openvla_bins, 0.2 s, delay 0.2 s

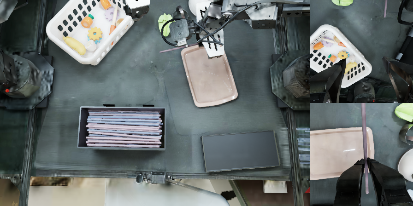R 137 -183 763, -14 12 98, -21 -97 9, 3. L -54 -243 623, 3 20 98, 26 94 -20, 62. Camera 838, -3 -21 -98

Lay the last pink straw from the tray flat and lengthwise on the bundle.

119 135 121 127 130 130 0 128 128 128 128 128 128 253
